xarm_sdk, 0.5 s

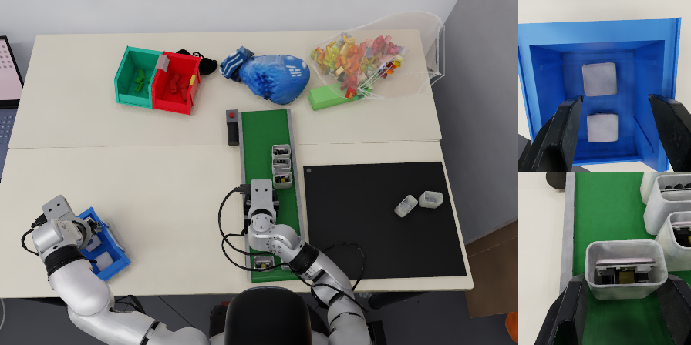R 377 11 53, 81 0 -58, 1 -100 0, 46. L 261 413 83, 25 14 -96, 59 -81 4, 50. Camera 30 8 1008, 39 1 -92, 0 -100 -1
right.set_servo_cartesian([376.7, 10.8, 53.5, 179.7, -54.2, 0.7])
right.set_gripper_position(482)
left.set_servo_cartesian([261.1, 413.3, 83.2, 177.9, -16.9, 36.6])
left.set_gripper_position(523)

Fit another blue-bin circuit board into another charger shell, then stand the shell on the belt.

right.set_servo_cartesian([374.4, 13.2, 52.7, 179.2, -54.4, 2.0])
right.set_gripper_position(329)
left.set_servo_cartesian([252.1, 420.8, 81.5, 179.9, -16.4, 37.0])
left.set_gripper_position(524)
